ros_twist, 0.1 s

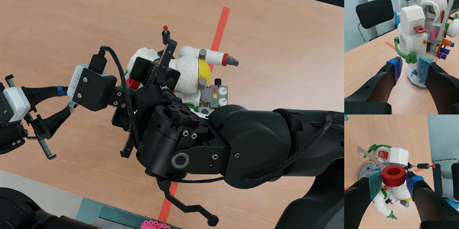R 254 74 406, 55 44 -71, 83 -17 54, 28. L 238 202 288, 74 -65 -15, -67 -74 -8, 16. Camera 60 -38 912, 30 9 -95, 28 -96 0

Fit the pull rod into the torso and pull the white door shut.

right_twist: {linear: {x: 0.070, y: -0.043, z: 0.012}, angular: {x: 0.06, y: -0.03, z: -0.31}}
right_gripper: {position: 0.000}
left_twist: {linear: {x: -0.006, y: -0.003, z: -0.002}, angular: {x: 0.00, y: 0.00, z: 0.00}}
left_gripper: {position: 0.017}
